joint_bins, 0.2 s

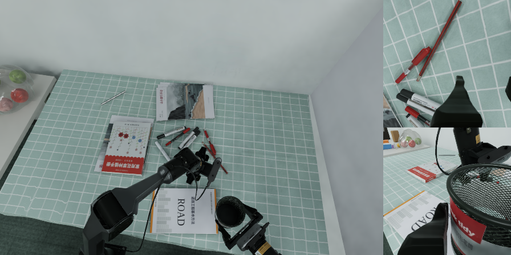R joints 51 37 -4 17 -19 -15, 177 -121 176, 69 68 -24, 70 -71 0, 89. L joints -42 115 -93 3 54 66, 351 -18 83, 23 -21 -95, -91 31 -29, 53. Camera 59 8 962, 47 3 -88, 11 -99 2

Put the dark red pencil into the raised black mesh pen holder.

129 127 129 133 128 124 184 125 143 107 130 134 142 123
